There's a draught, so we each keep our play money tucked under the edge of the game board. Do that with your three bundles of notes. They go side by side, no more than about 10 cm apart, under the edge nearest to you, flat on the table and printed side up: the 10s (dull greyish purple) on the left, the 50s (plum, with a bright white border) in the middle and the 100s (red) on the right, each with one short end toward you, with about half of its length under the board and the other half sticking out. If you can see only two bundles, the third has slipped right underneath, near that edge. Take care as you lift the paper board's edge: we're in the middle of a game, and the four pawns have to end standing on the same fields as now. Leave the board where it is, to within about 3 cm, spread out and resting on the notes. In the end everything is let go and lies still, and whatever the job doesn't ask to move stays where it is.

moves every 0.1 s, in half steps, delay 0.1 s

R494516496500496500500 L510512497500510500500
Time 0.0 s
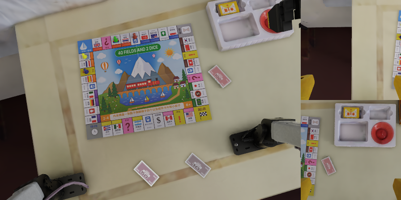C577 R582627330490589544597499523094 L388627282487589544596501526094

R489532491502492500500 L523524494500520500500
R479560482504486502494 L545546485500540500489
R468574474506480502494 L565556483504556500489
R454598465506472504490 L590572476506576498486
R449614462506466506493 L602582475506590498491
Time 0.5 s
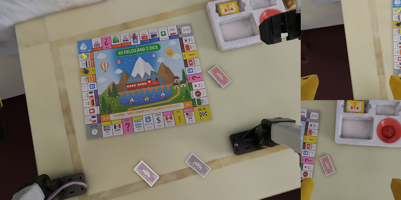C577 R579642328487589544595499530085 L395638279497590543600501505079

R445626456506464506491 L610590474506598496486
R443628456506462506493 L612590476506602496490
R443628456506462506491 L612590474508602497486
R445628458504462506494 L610590474508602497490
R449620460502468506493 L608590470508602495486
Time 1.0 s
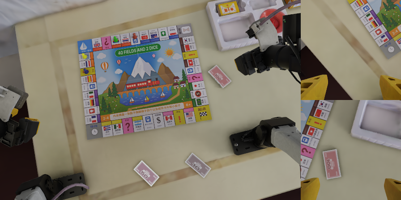C577 R569672320475587544586499551072 L416659272525590535584498446056

R453608463502474506495 L609592468508600495490
R460588469502482504500 L609592468509598493486
R468574474502488504500 L607594463507598492490
R477552482500494504500 L599594465505582492490
R485540485 L591596464503566492494
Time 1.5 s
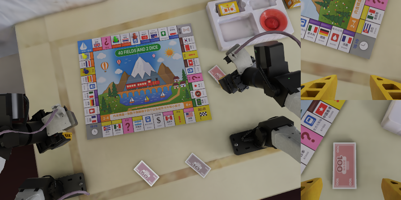C577 R561692314468585541578500562067 L437680266543589515534499406035

R490522493 L572582467500540494500
R496510498 L558574468496522494500
L542554475494508496500
L530540478490500495500
L515522485492496497500
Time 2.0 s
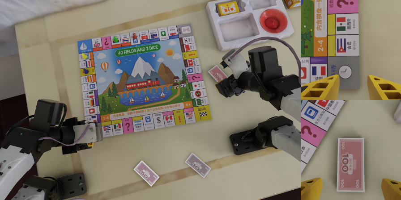C577 R561694313467586540578501562067 L448694262546588507514501401032

L509512491494496498500
L505506492
L504506494
L504506494
L504504494
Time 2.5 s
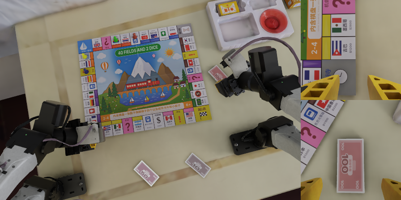C577 R560694313467585540579501561067 L449695262546588507515500401032

L502504494
L502502496
hold
hold
hold
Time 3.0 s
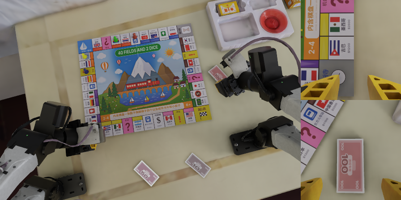C577 R560694313467585540579501561067 L449696261546588506516499401032

R498508498 L502512498
R498518498 L502524498
R500528494 L502532496
R500530494 L502532496
R500526496 L502524498
R500522498 L502518498
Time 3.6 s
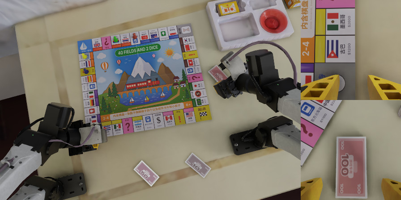C577 R560699313467585541579501562067 L449702261547588507516499401032

R500518500 L502510500
R500516500 L502504498
R500510500 L500502498
R500504500
hold
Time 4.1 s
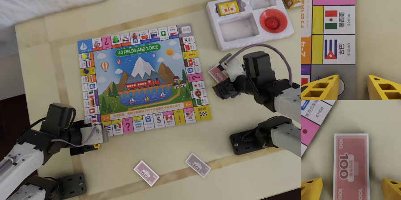C577 R560702313467585540579501562067 L449702261547588507516499401032

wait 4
R500502502
R500504502
R500506500
R500508496
R500510496
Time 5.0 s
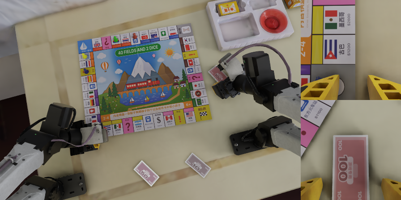C577 R560702313467585541579501562067 L449703261547588506516499401032

R502512496
R502514494
R500500500500500500500
R500500500
R500498498
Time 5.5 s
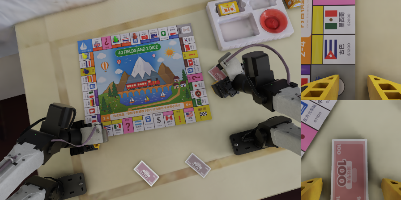C577 R559702314467584543579500562067 L449703261547588506516499401032

hold
R502498496498500500467 L500502498500500500490
R503498492494502498467 L500502498500500500490
R503500492494502498484 L498502496498500500487
R502498496496502498495 L498502496498500502491
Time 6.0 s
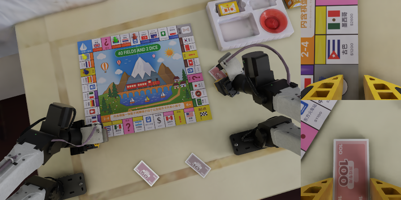C577 R559702314467584542579500561039 L450702262548588507516499401019

L498502496498500502490
L498502498500500502494
R502490498498500500506 L498502502500500502488
R502484498 L496502504502500502490
R500478502 L496502504502500502492
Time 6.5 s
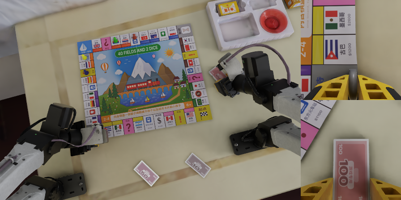C577 R560702313468586540579501561039 L450703261548587505515497401009

R500476506 L496502504502500502492
R497470510 L496502504502500502492
R497466516 L496502504
R495466520508500503500 L496502504
R495470520508500503500 L496502504
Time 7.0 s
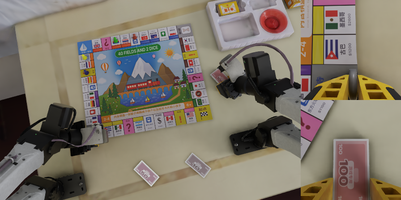C577 R560700311469587538579502561039 L450703261548587505515497401009

R495476518508500503500 L496502504
R495478518508500503500 L496502504
R495478518508500503500 L496502504
R495478518508500503500 L496502504
R495482514506500502500 L496502504
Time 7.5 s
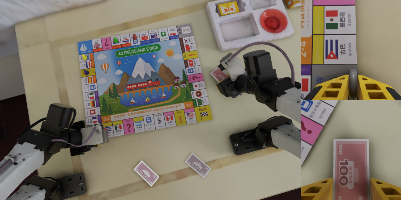C577 R560699313468586540579501561039 L450703261548587505515497401009

R497490508 L496502504
R500496502 L496502504
L496502504
L496502504
L496502504
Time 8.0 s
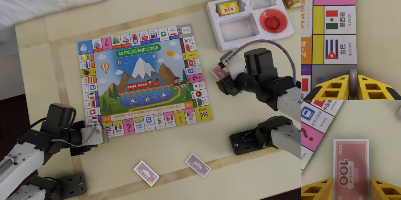C577 R560697313468585541579501561039 L450703261548587505515497401009

L496502504
R493484491 L496502504502498504506
R485470481 L496502504
R463462459502508500500 L496502504
R446464440504516502500 L496502504
R432482413502532502500 L496502504
R427494403502548502500 L496502504
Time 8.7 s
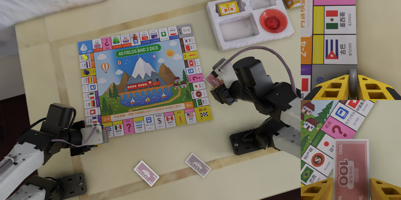C577 R548691300465586538574501567039 L450703261548587505516497401009

R427500401502564502500 L496502504
R428500409506576504500 L496502504
R424498412511580509500 L496502504
R414496410515578515500 L496502504
R410494409515572521500 L496502504
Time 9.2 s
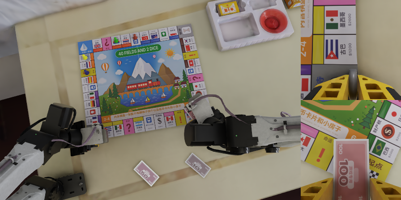C577 R531693272483589542587493549039 L450703261548587505516497401009

R412496412510566523500 L496502504
R427500425509556521500 L496494504
R438504436507546517500 L496484504
R459506457507534513500 L495474508
R472508470507526509500 L497462516506500502500
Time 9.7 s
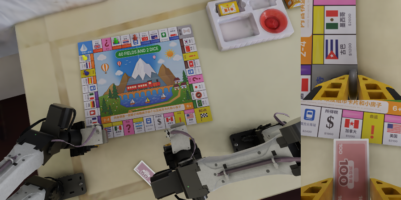C577 R514692254491587548597498522039 L449702259548588502516494401009

R489508489508516505500 L500444530510500501500
R496510500508510505500 L503428542516500499500
R504508506508506501500 L504418554520500497500
R504508506508502499500 L504416558520500497500
R504508506508500499500 L500426554520500499500
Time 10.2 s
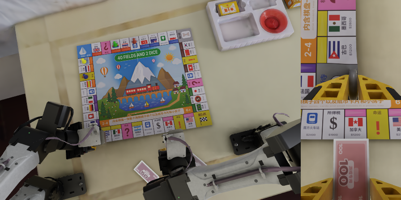C577 R512692252492587549599501515039 L449694258546589498516490402009

R503510508508500499500 L500434552520500497500
R503508508506500498500 L499450544518500499500
R504506506 L499462538518500499500
R504504504 L498468534516500499500
R504504504 L498472532516500499500
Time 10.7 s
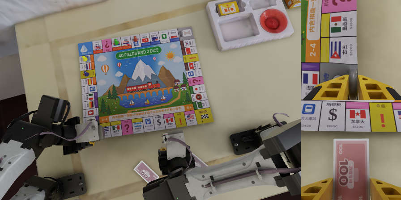C577 R512693253492585551599500515039 L449690261547588499515491402009

R506504502 L498470532516500499500
R506504502 L498470532516500499500
R506504502 L498476526514500499500
R504502500 L499486516508500501500
L497494508
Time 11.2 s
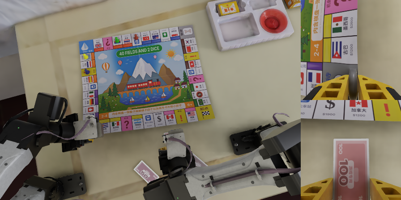C577 R513693253492585552599500515039 L449686264547588505515497401009

L500498504
hold
hold
hold
R497506514
R494510530500498500500
